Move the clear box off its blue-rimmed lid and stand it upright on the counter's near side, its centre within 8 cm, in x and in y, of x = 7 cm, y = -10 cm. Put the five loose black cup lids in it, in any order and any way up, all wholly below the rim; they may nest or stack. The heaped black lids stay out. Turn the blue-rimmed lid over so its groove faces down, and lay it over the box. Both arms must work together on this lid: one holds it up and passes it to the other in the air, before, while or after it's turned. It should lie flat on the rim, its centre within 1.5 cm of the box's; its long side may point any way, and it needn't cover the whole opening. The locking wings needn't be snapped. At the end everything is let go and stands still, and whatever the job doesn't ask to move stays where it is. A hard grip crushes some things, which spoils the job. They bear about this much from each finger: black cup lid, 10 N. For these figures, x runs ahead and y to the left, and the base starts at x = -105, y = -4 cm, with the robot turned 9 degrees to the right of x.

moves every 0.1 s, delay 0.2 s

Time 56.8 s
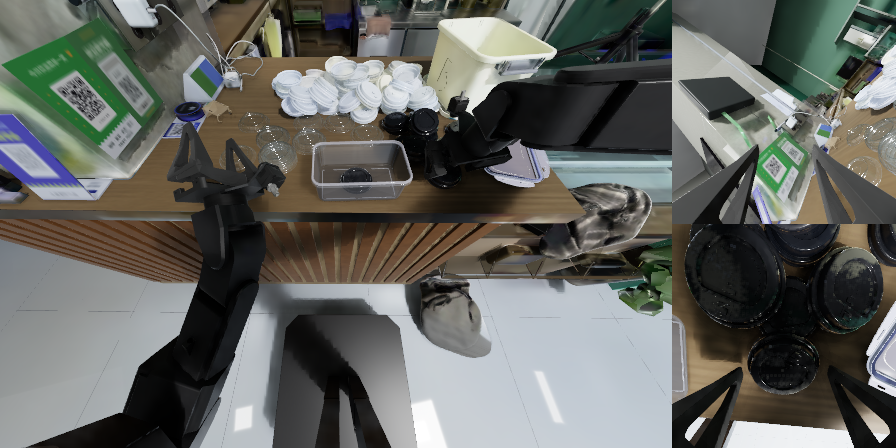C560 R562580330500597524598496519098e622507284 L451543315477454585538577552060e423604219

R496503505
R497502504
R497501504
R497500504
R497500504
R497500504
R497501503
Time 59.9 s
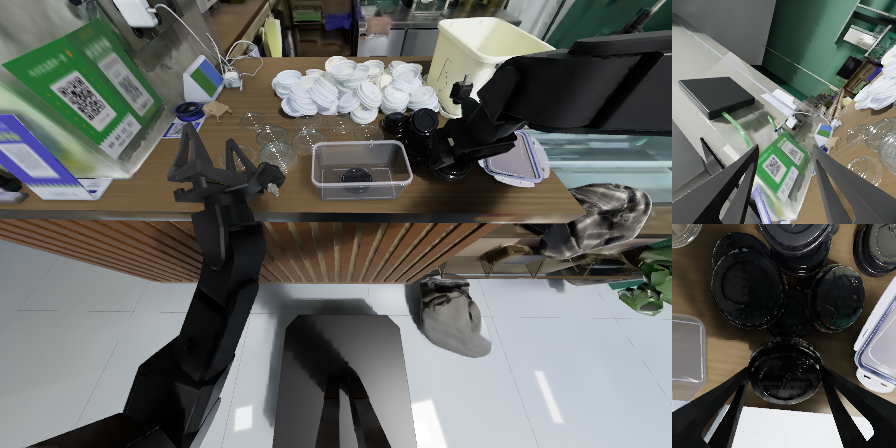C560 R560573331501597524598495519082e621503285 L451543315477454585538577552060e423604219

R503497494
R502497494
R502498494
R502498496
R501498498
R500498499
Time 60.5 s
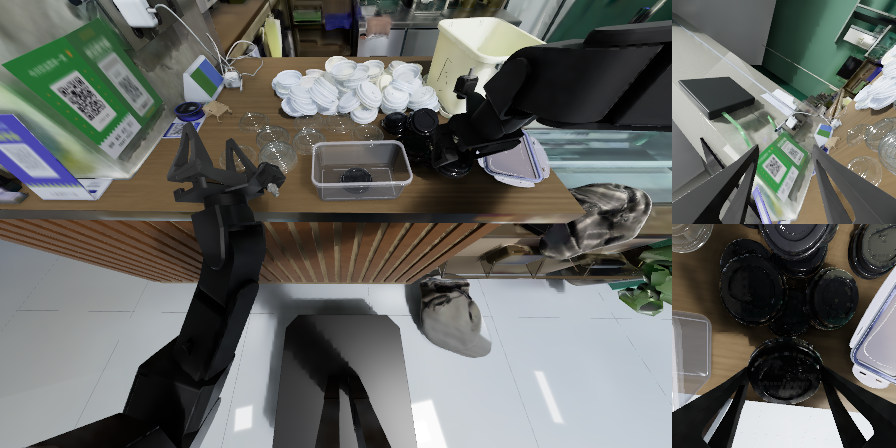C560 R561571330500597524598495519082e622502283 L451543315477454585538577552060e423604219

R499498499
hold
hold
hold
hold
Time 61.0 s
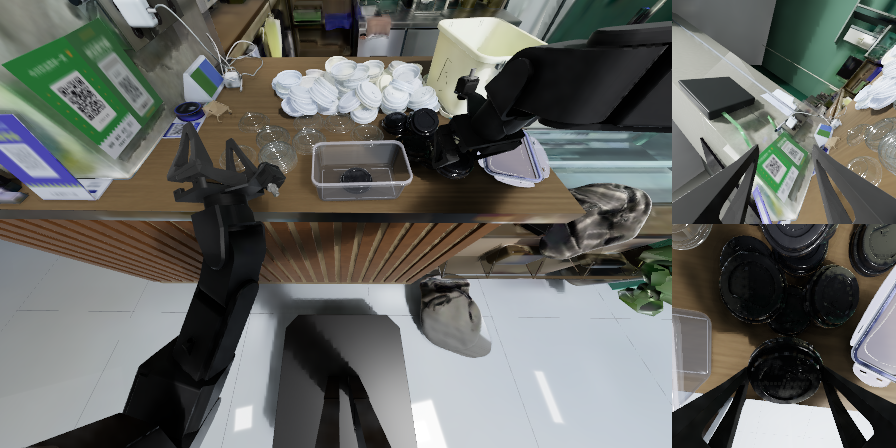C560 R561571329500597524598495519082e622501283 L451543315477454585538577552060e423604219

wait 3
R497484502498499500500
R494470503496498500500
R481469509499498499500
R468480509498499499500
R458489505496497499500
R474492507
R476495506499499500500
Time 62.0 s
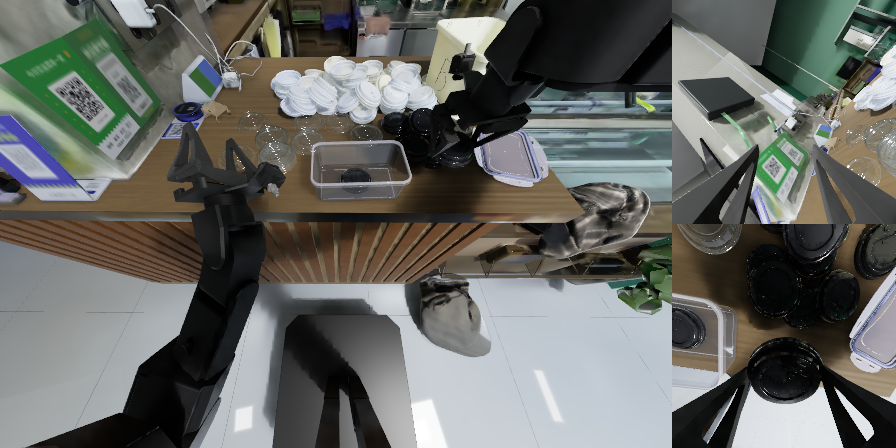C560 R553562327500599516597497523082e617496286 L451543315477454585538577552060e423604219

R470497504497500500500
R457498503497497500500
R469499504
R473501503497499500500
R469501502496501499500e468494517
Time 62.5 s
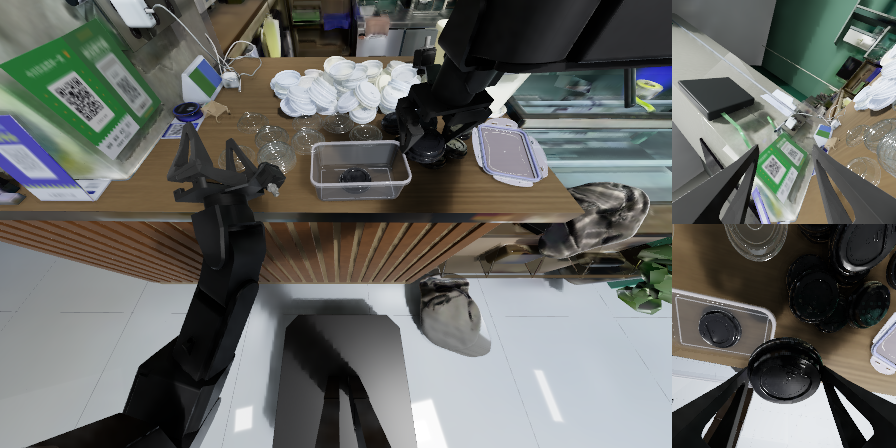C560 R538560327499599512596497526082e604494296 L451543315477454585538577552060e423604219

R457501502496498499500e458494521
R469499504
R474498505498500500500
R469498504496501500500
R465499503497499500500
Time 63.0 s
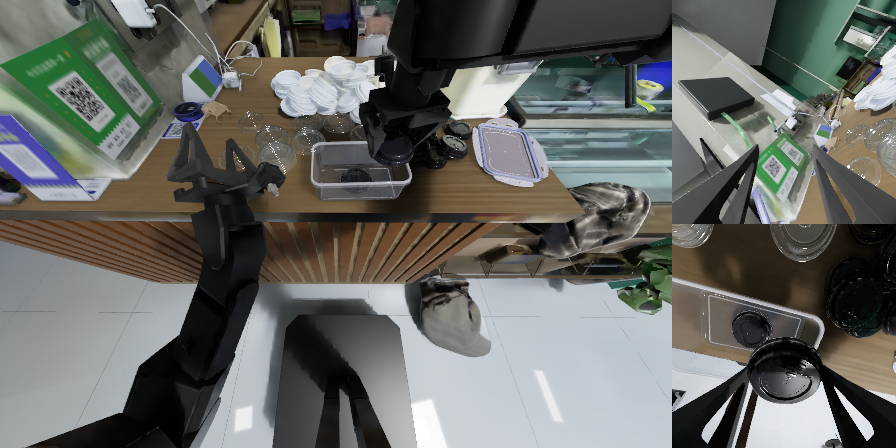C560 R525561326500600506596498529082e591493303 L451543315477454585538577552060e423604219

R467508502497498500500
R471517502495499500500
R478528502496500500500
R487530502
R497525502
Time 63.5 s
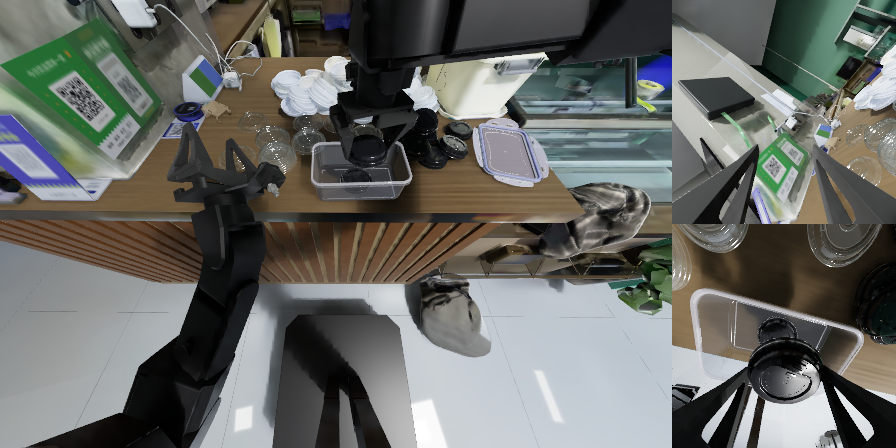C560 R512564326500600500595500530082e580496308 L451543315477454585538577552060e423604219

R498520503
R498518505
R498518504
R498515504
R498510504
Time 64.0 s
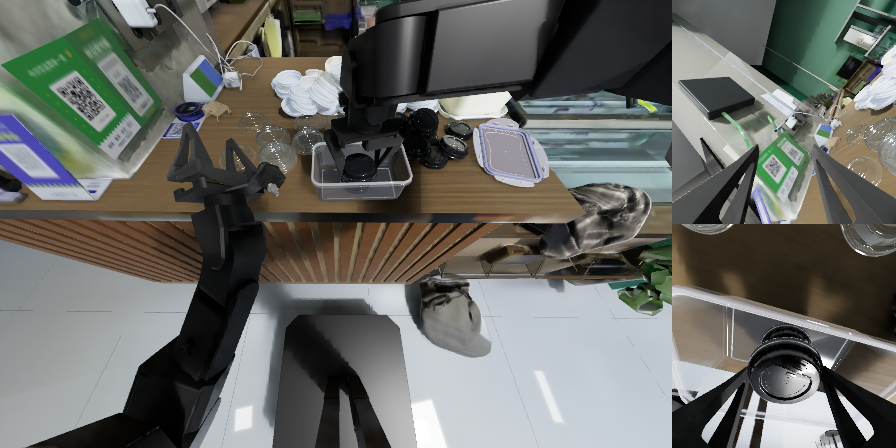C560 R510574325499600498595502530082e578503310 L451543315477454585538577552060e423604219

R498509504
R498510504
R498512504
R498511504
R497510504
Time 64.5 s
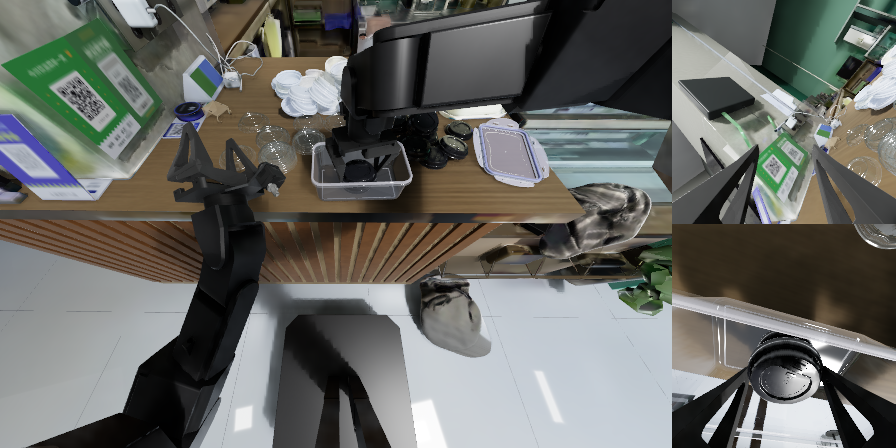C560 R510577325499600498595502530082e578506311 L451543315477454585538577552060e423604219

R497507504
R497505504
R497504504
R497504504
R498503501
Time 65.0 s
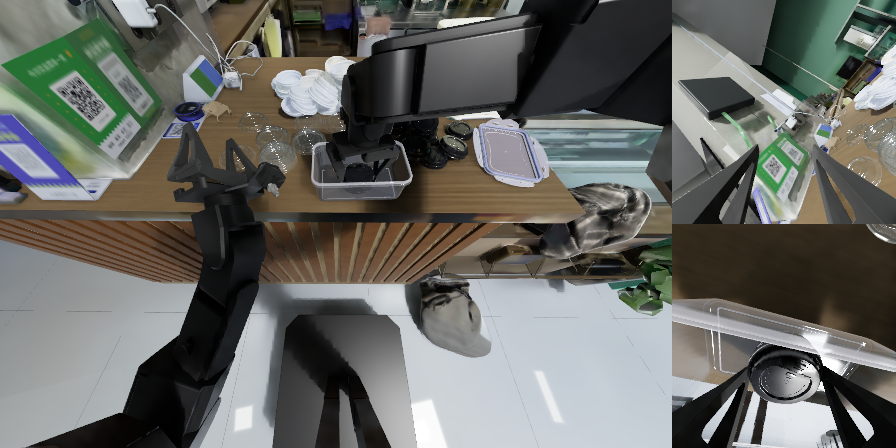C560 R510580325499600498595501530082e577508311 L451543315477454585538577552060e423604219

hold
hold
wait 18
R500498500500500500512
R500499500500500500512
R500499500500500500507
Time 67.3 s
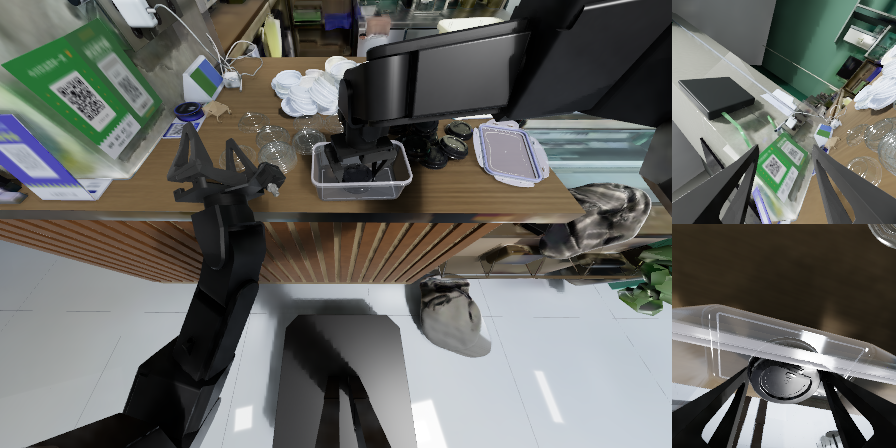C560 R510581326500600498595501530084e576509311 L451543315477454585538577552060e423604219

hold
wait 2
R500488500
R500477500
R499462501
R498452501
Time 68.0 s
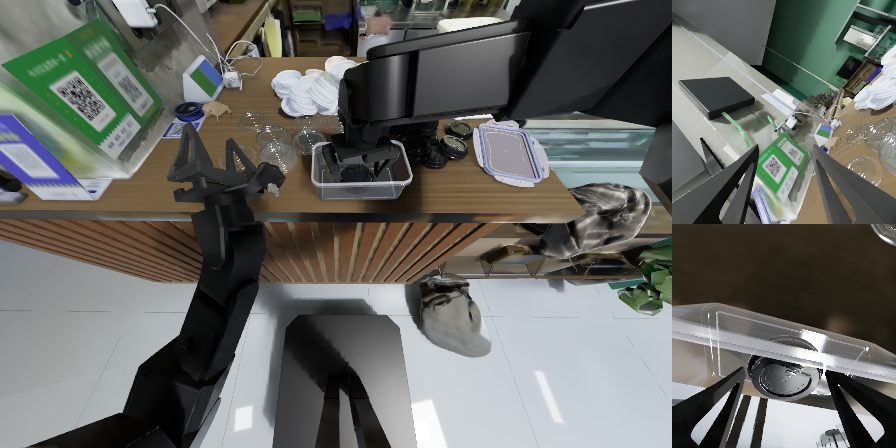C560 R510580326500600498595500530092e576507311 L451543315477454585538577552060e423604219

R502454502502496501500
R506460502501493501500
R517475504501488502500
R526487508502485503500
R535496510502484502500
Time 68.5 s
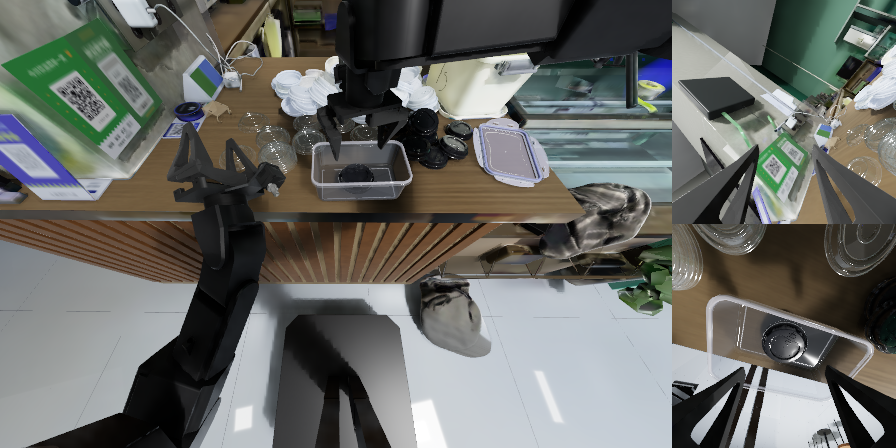C560 R509562327500600499592501538092e578494308 L451543315477454585538577552060e423604219

R535498509502483502500e533485482
R537497510502483502500e532484481
R540493512502484501500
R540496516502485502500
R541497518502486502500
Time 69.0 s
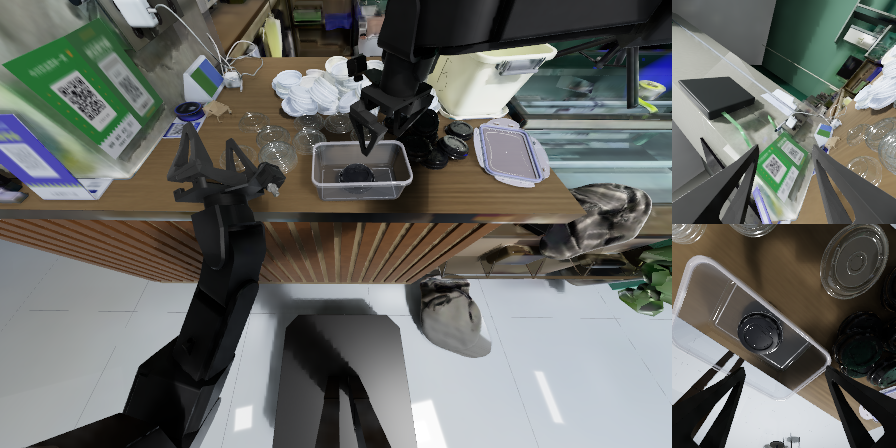C560 R522561332495600501573503569092e592490301 L451543315477454585538577552060e423604219

R541497520502486502500
R541498518501486502500e523497485
R541500519501487503500e519497486
R542498520503487502500
R541493522504487503500
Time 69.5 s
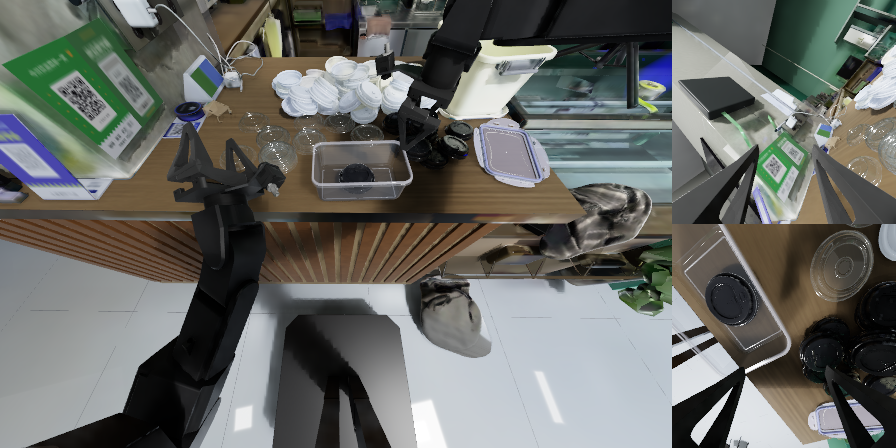C560 R538562338490600500543504590092e605491295 L451543315477454585538577552060e423604219

R541494520503486503500
R540496521502487503500
R540498520502487504500
R539497521503487504500
R540496520502487504500
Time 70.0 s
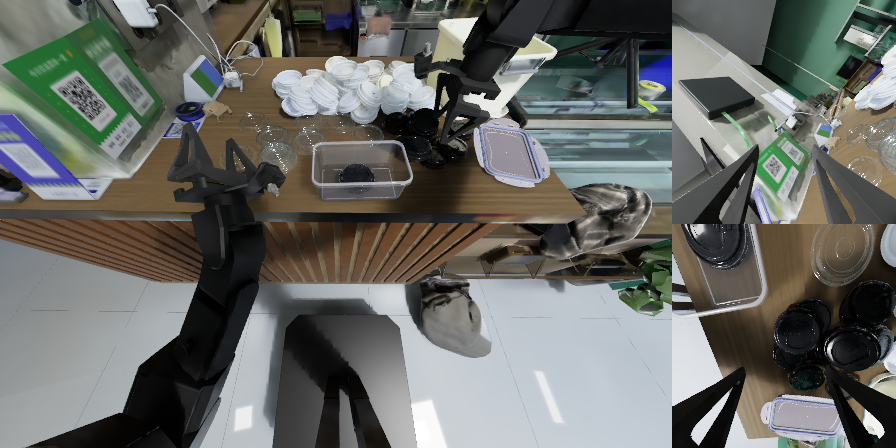C560 R555562345487599499509502600092e610494292 L451543315477454585538577552060e423604219

R536499519502487504500
R529502518503488504500
R514500512502494504500
R502503508501500504500
R500506505
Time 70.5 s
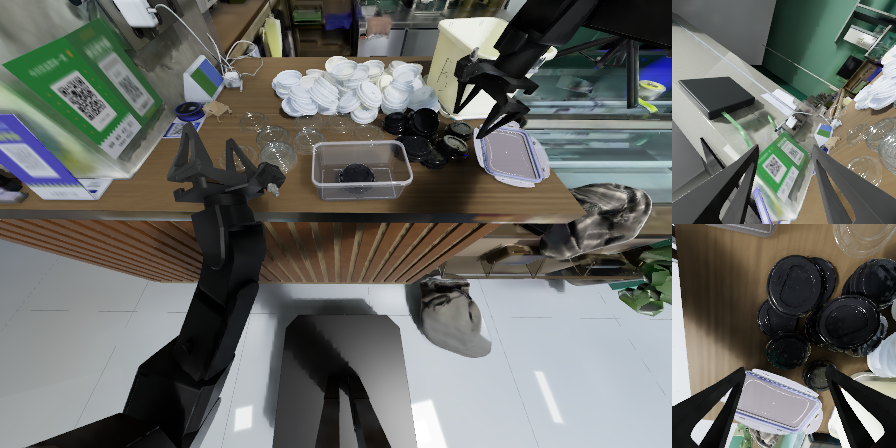C560 R572565351484599498480499598092e611502293 L451543315477454585538577552060e423604219

R502508503
R502508501
R501503502
R502502503
R502503503e500500500
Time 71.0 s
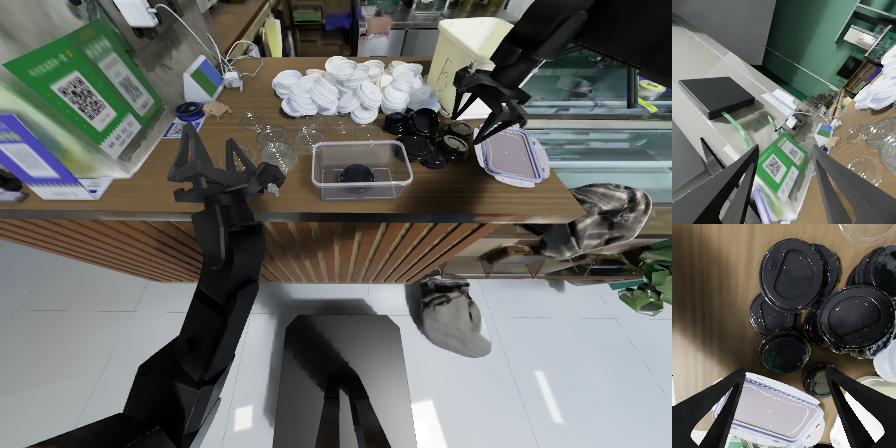C560 R574569353483598498479499598092e612508294 L451543315477454585538577552060e423604219

R501504502500499501500e499499501
R502501502
R500498502
R499497502
R499497501
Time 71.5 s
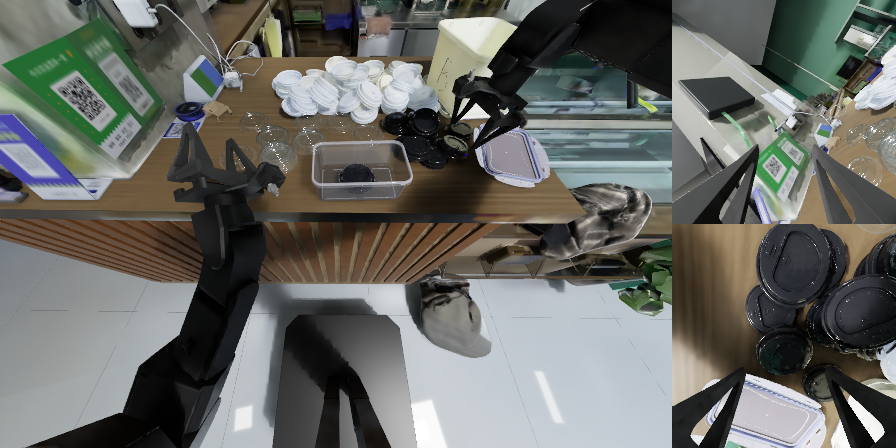C560 R575572353483599498478499598092e612510294 L451543315477454585538577552060e423604219

R499497501
R499496501
R499496501
R499497501
R499497501
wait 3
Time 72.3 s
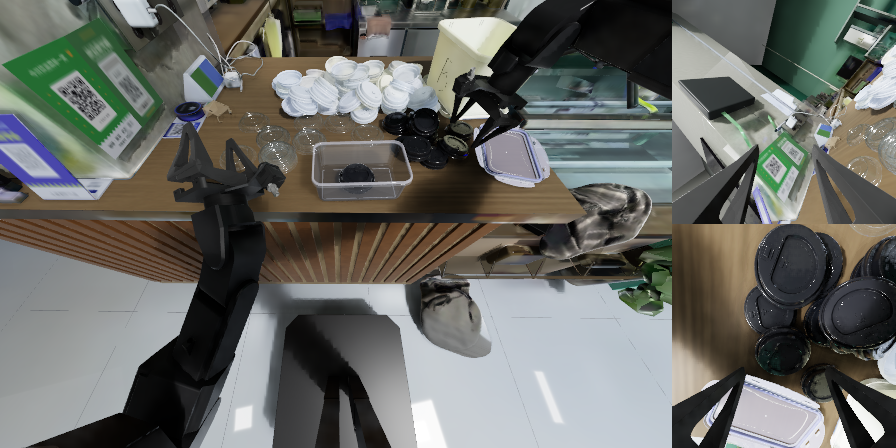C560 R575572354482598498478498598092e612510294 L451543315477454585538577552060e423604219

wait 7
R501502499499503500500
R502505498498505499500
R504507496497504498500
R503505497498503498500
R502505498
R500506498
R499506498
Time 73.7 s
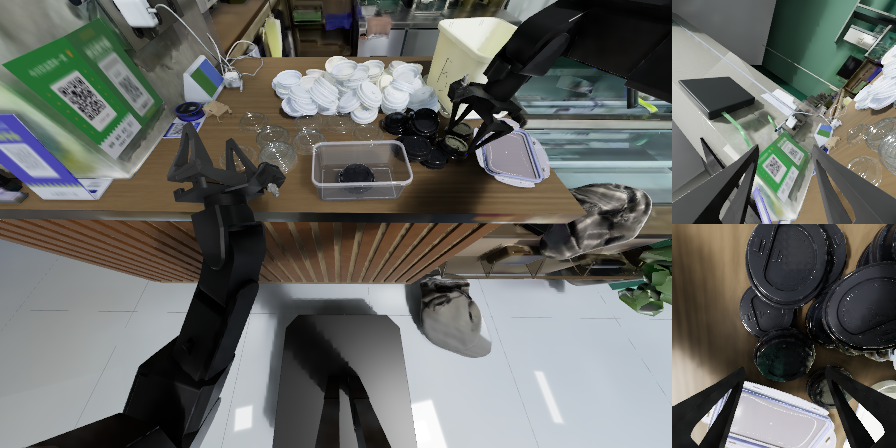C560 R575575353483598496485501599092e611509295 L451543315477454585538577552060e423604219

R499508498e499498501
R498508498e498497501
R500506496
R497503498
R497504497
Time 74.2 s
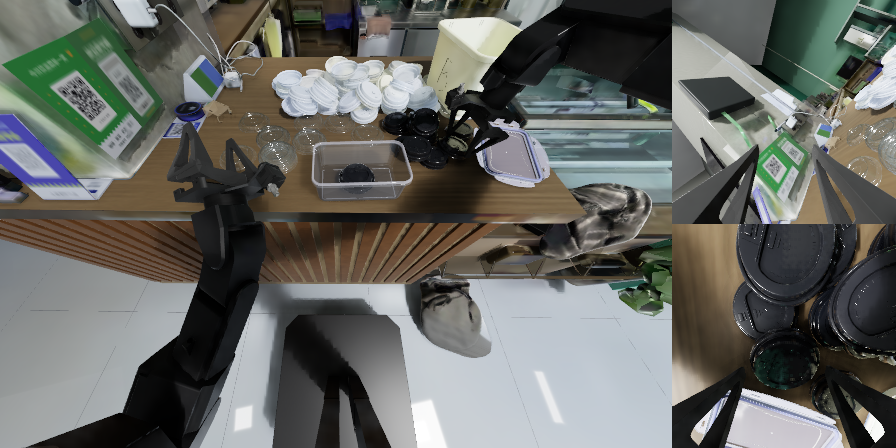C560 R575579353482598496487502599092e611510295 L451543315477454585538577552060e423604219

R496504497
R495505497
R495505496e497495502
R494505497e497494502
R498502496500497498500
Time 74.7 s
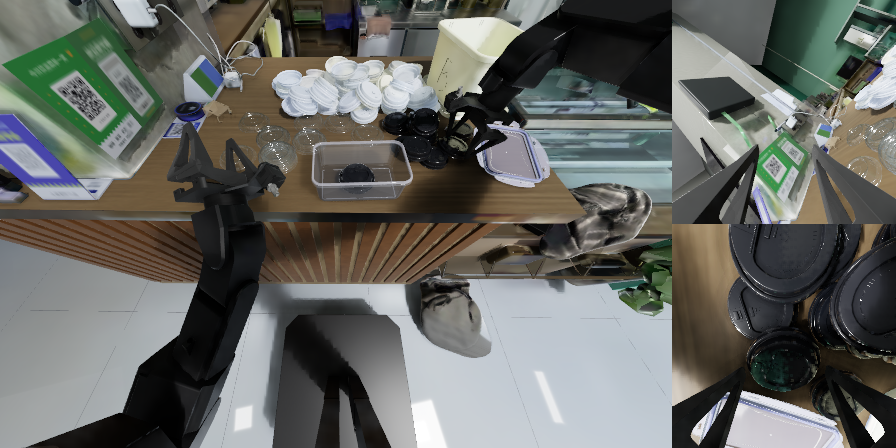C560 R575581354482598497487501599092e611511295 L451543315477454585538577552060e423604219

R496498498
R497498498
R497498498
R497498498
R497497497
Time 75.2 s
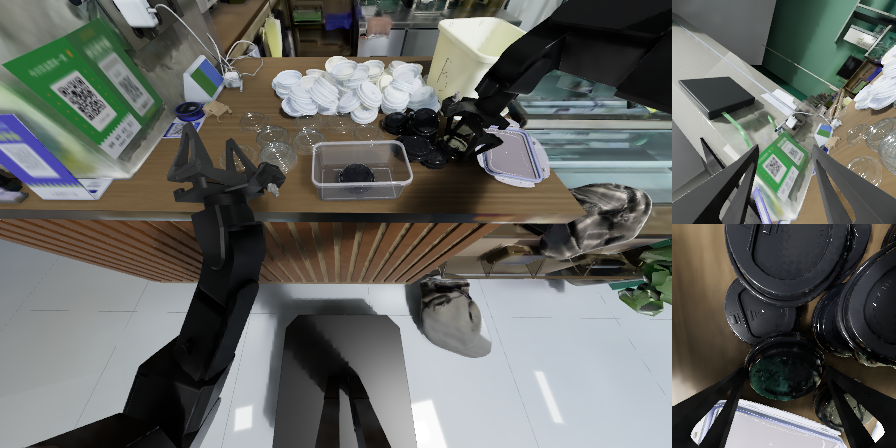C560 R575582353483598496487502599092e610510295 L451543315477454585538577552060e423604219

R498497498
R499497499
R501497500
R501498500
hold
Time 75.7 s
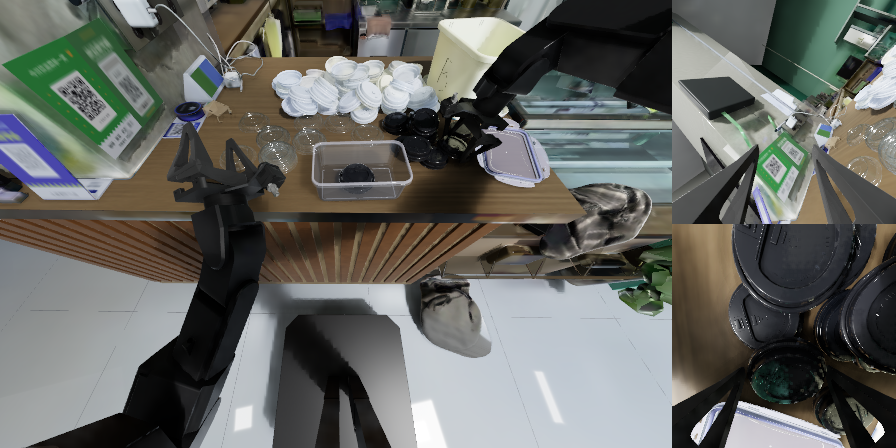C560 R574582352483598496485502599092e610510295 L451543315477454585538577552060e423604219

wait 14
R501499500500500500494
R501498500500500500494
hold
hold
hold
hold
R501499500500500499493
R501499500500500500493
hold
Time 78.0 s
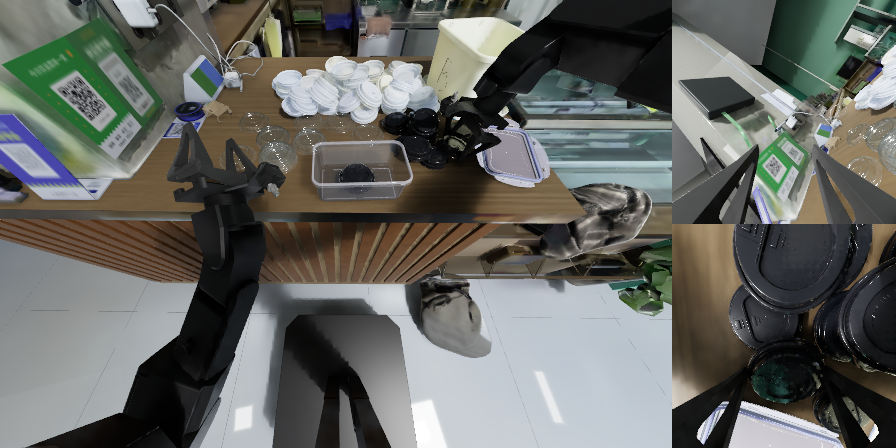C560 R574582353482598496485501599085e610510295 L451543315477454585538577552060e423604219

hold
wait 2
R502491500
R503482501
R504470503
R506465504
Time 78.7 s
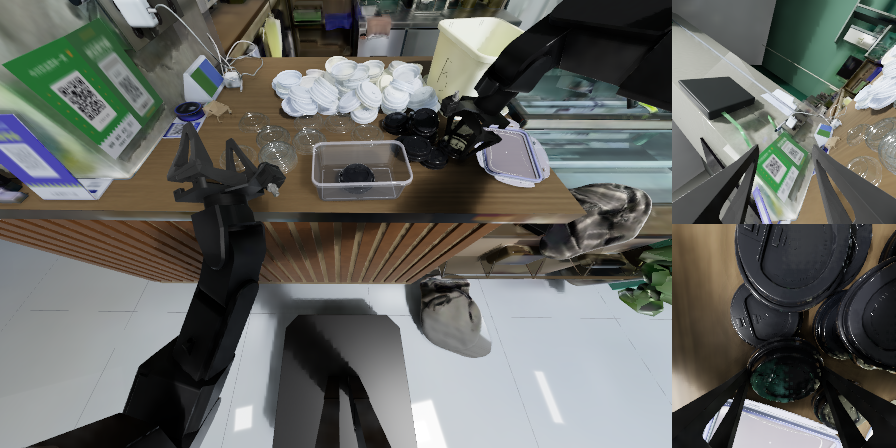C560 R574580352483598496484501599081e610509295 L451543315477454585538577552060e423604219

R506478504e494478500
R505492504e495488501
R504501501
hold
hold
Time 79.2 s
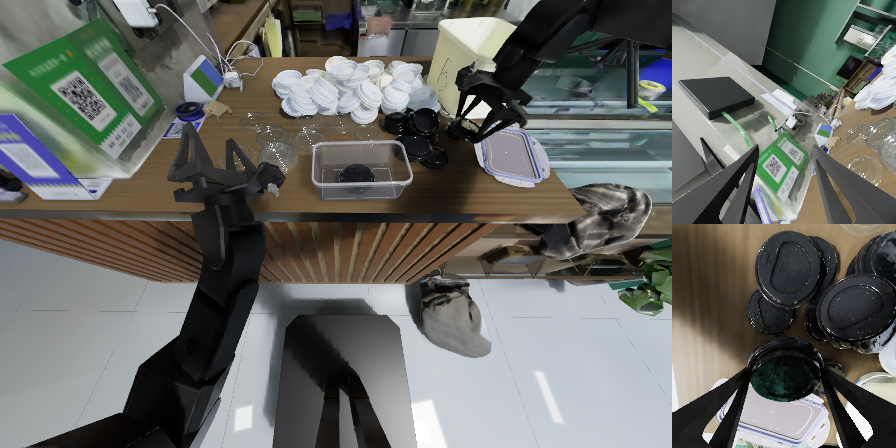C560 R575570353482598497484500599081e609500294 L451543315477454585538577552060e423604219

hold
hold
hold
hold
hold
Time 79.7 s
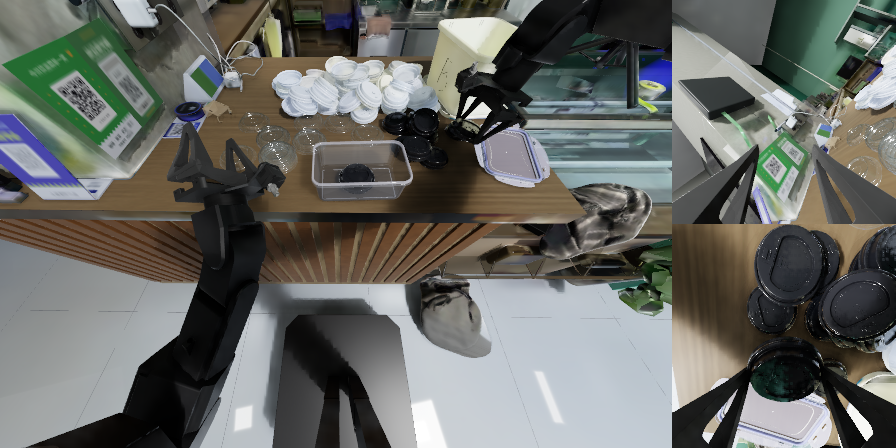C560 R576570353482598496484501599081e609500294 L451543315477454585538577552060e423604219

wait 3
R497488500499505499500
R495478500498510498500
R492471497499513494500
R480474491499516496500
R471489479496514495500e500479491
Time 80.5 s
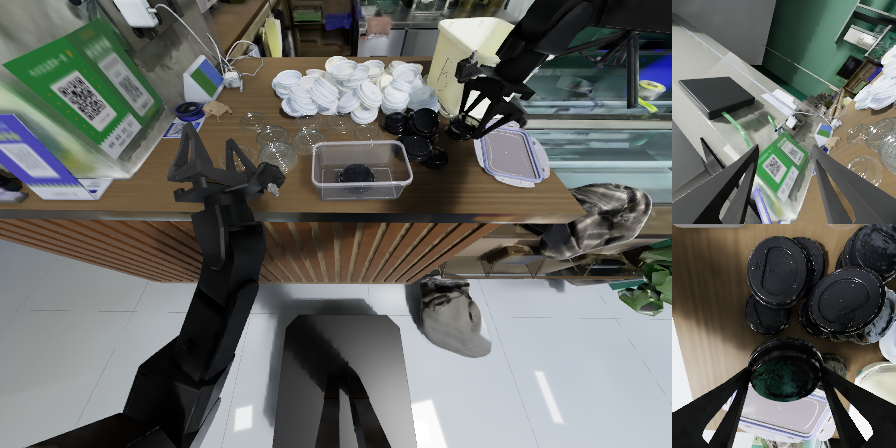C560 R575566354482598497499502600081e606494294 L451543315477454585538577552060e423604219

R464498475495513496500e506494493
R469503477496505501500
R473502478496505502500
R472499482497513500500
R474499480497508499500e511509497
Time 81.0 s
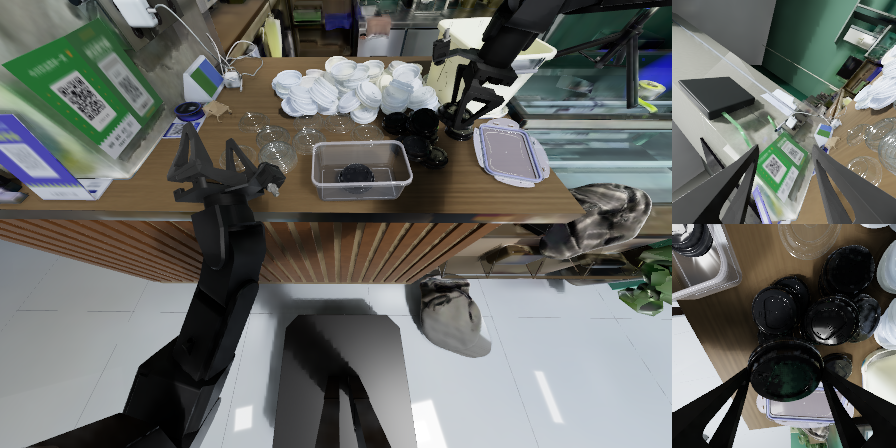C560 R562560350488599499526504596081e604484292 L451543315477454585538577552060e423604219

R469498478497507499500e509512499
R461501479498512502500
R472501477497507500500
R468499478497506500500
R462496480498511499500e488497507
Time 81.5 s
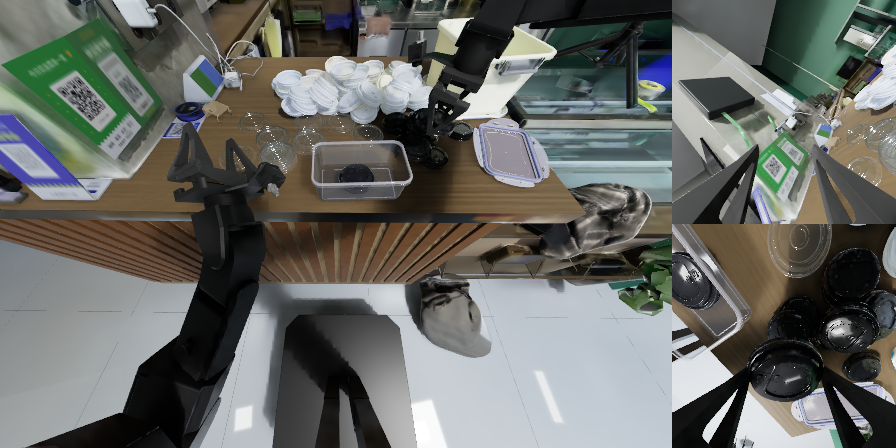C560 R550561345490599499551506586081e605486292 L451543315477454585538577552060e423604219

R467496481499506499500e489498507
R463497478498505501500
R465501479497512499500
R468499480497507499500
R465498479497505499500
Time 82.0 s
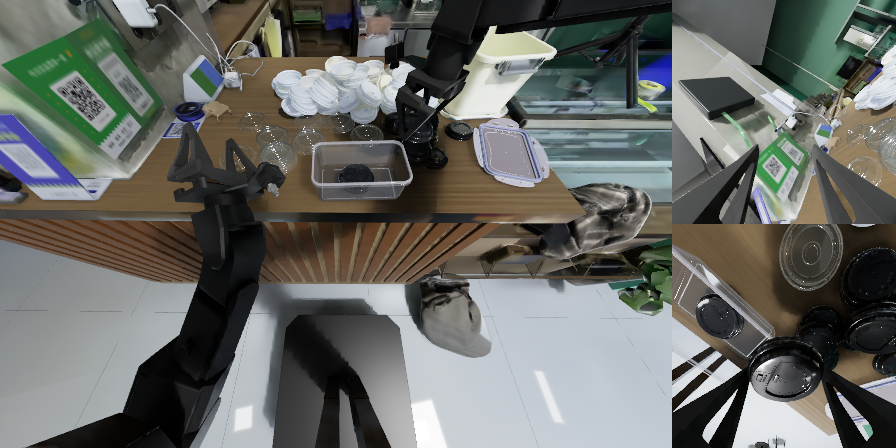C560 R537561340492600499571507570081e599484295 L451543315477454585538577552060e423604219

R465496481498512499500
R468496482499507499500e485506511
R468496480499507499500e486512512
R468500481497514501500
R467505477495514499500
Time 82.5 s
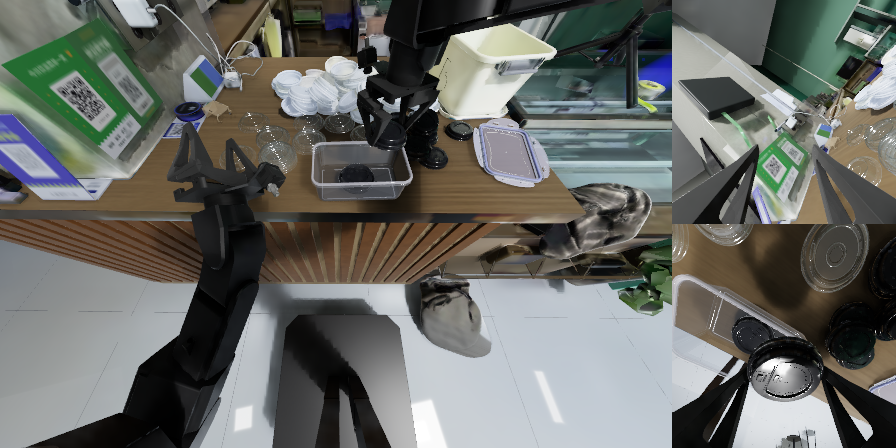C560 R523560334495600498585505553081e587483301 L451543315477454585538577552060e423604219

R467502482498513499500
R477514485498508500500e487534516
R486523489498502501500e497543515
R490525487495500502500
R496515491
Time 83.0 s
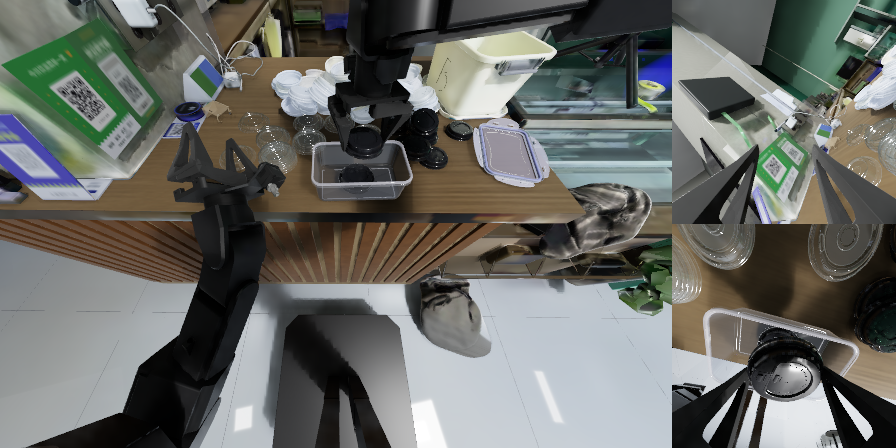C560 R511564330497600497596504529081e578491307 L451543315477454585538577552060e423604219

R496509496
R498512497e502517503
R499513496e503519503
R497509493
R498503497
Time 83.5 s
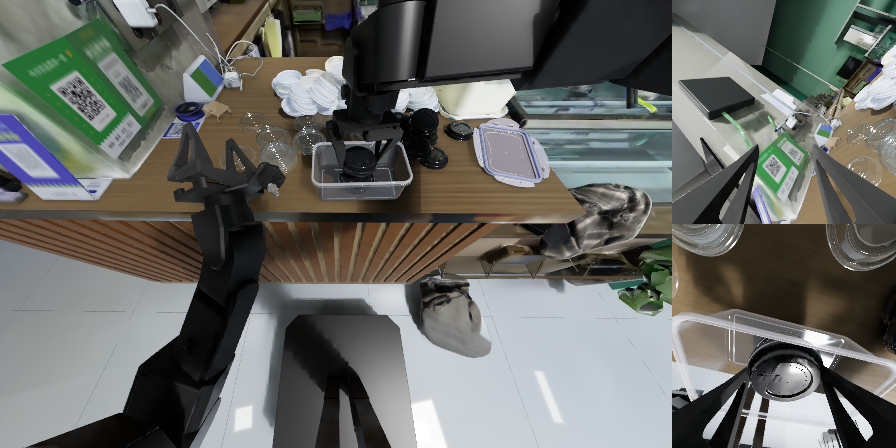C560 R510573328497600495596504528081e578502310 L451543315477454585538577552060e423604219

R498503498
R498505498
R499506497
R499506498
R499503498
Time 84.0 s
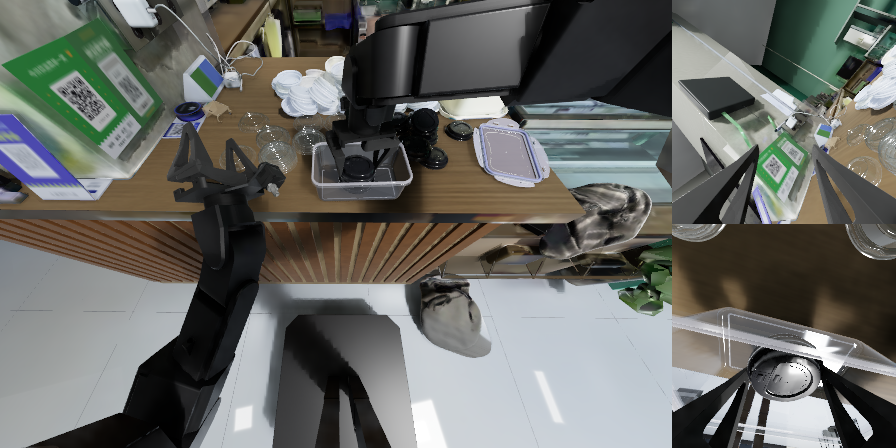C560 R510576327497600493596505528081e578505310 L451543315477454585538577552060e423604219

R499501498
R499499498
R499499498
R499499498
R499499498
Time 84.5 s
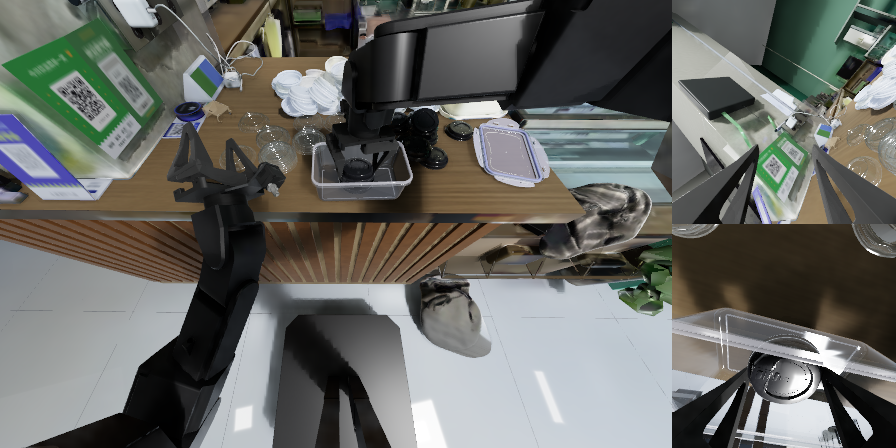C560 R510577327497600494596505528081e578507311 L451543315477454585538577552060e423604219

hold
hold
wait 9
R500499500500500500513
R500499500500500500513
R500499500500500500508
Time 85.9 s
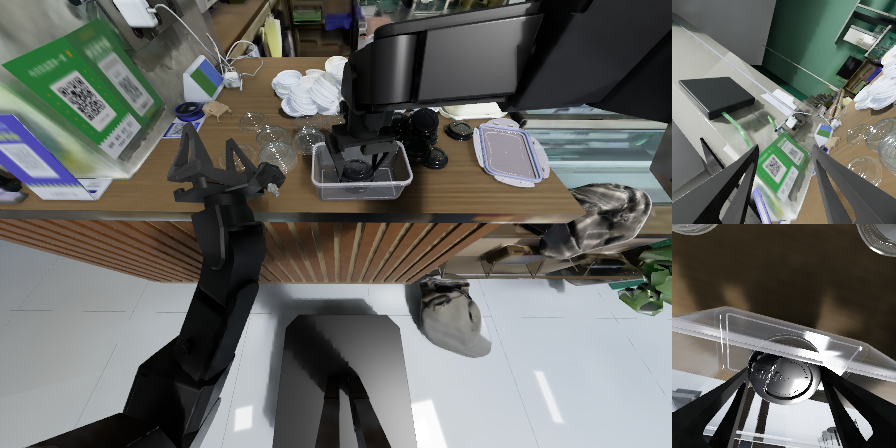C560 R510578327497600494596505529083e578507311 L451543315477454585538577552060e423604219

hold
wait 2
R500487500
R500477500
R500462502
R500453503
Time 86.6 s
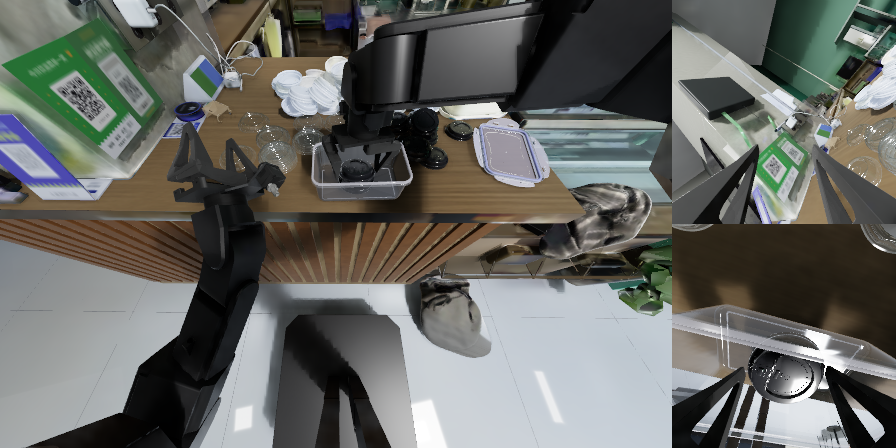C560 R510576326497600493595505530093e578506310 L451543315477454585538577552060e423604219

R513462510503506500500
R525474516503513499500
R522487511501510499500
R523494513501509499500
R528495518502512498500
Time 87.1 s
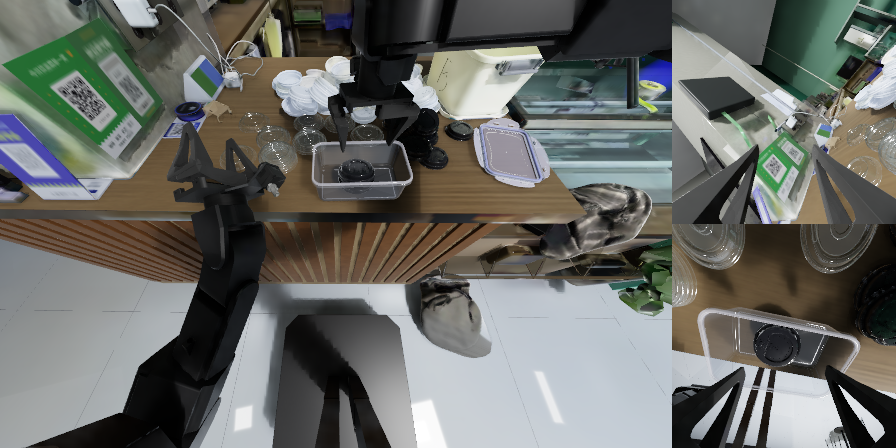C560 R514562330497600497598503522093e581496307 L451543315477454585538577552060e423604219

R537496523502515498500
R539496525502516498500
R538495526503515498500
R538495527504515497500
R529495521503512498500
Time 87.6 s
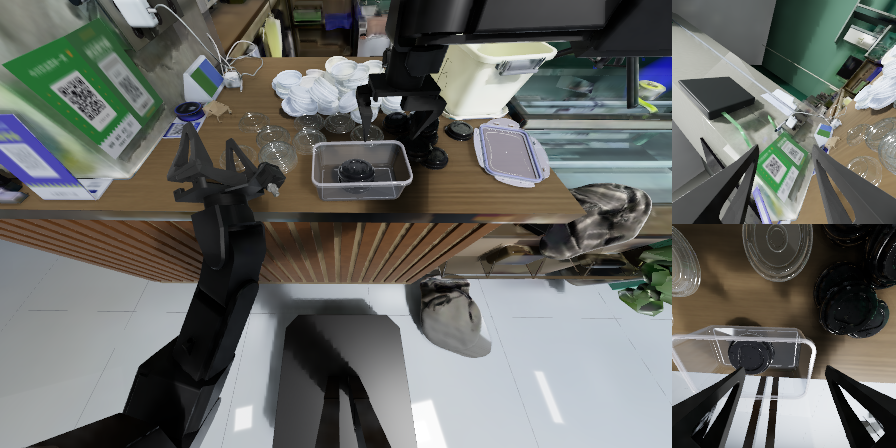C560 R526561336499600499600501506093e588495305 L451543315477454585538577552060e423604219

R529497520502512498500
R531499521503513498500
R535499523503515498500
R528499517502512499500
R519506512501507499500
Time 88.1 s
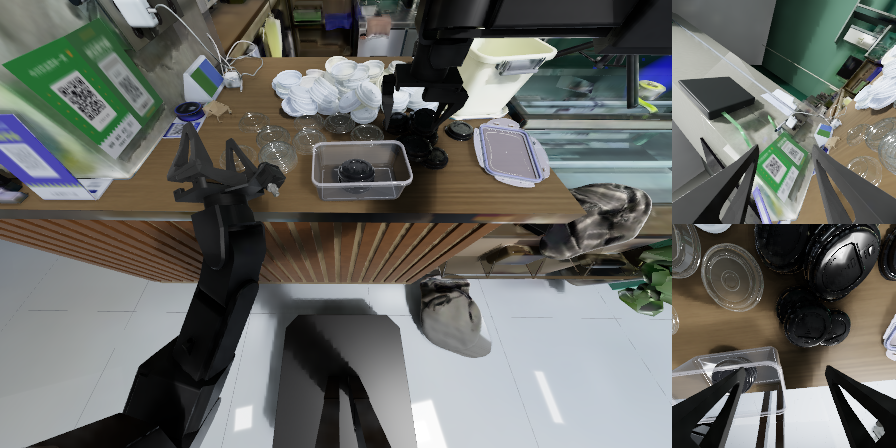C560 R538561344502600503599498488093e593495303 L451543315477454585538577552060e423604219

R513511508500504499500
R512515506499504499500
R512512505499504499500
R512508506500504499500
R512507506500504500500
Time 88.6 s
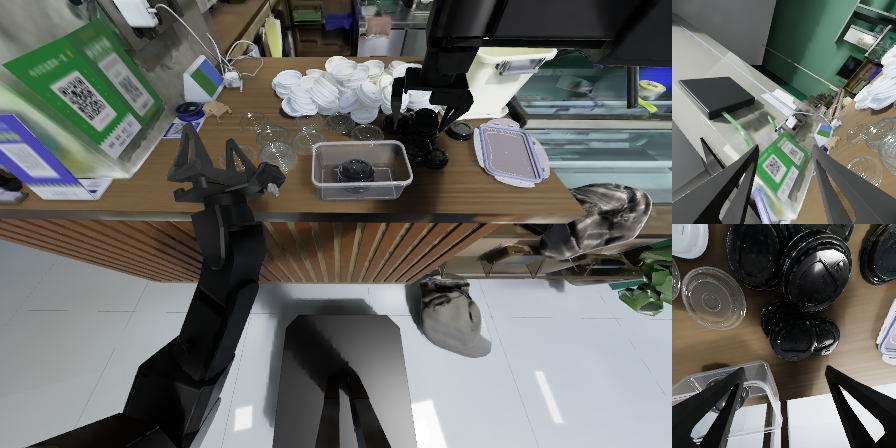C560 R543565347503600505598498482093e595498302 L451543315477454585538577552060e423604219

R512508505500504500500
R511508505500504500500
R510506505500504500500
R509503505500503500500
R508499505500503500500
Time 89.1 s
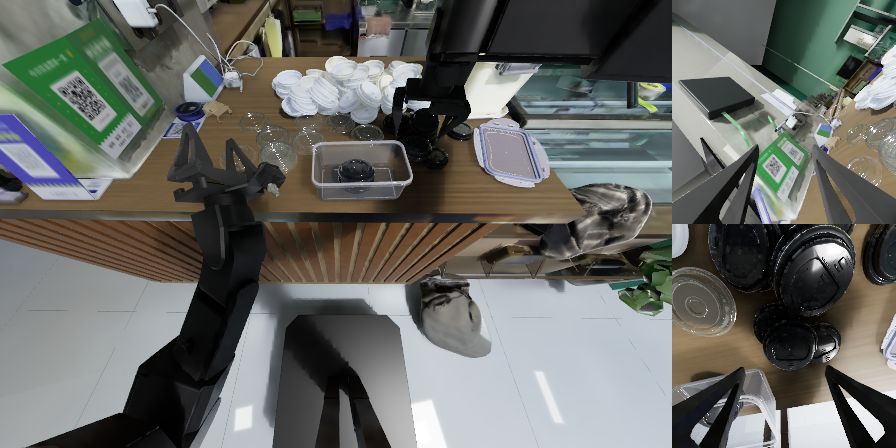C560 R545569348504600505598497481093e596500303 L451543315477454585538577552060e423604219

R508498505500503500500
R507498505500503500500
R507498505500503499500
R508498505501503499500
R505498504
R504499501
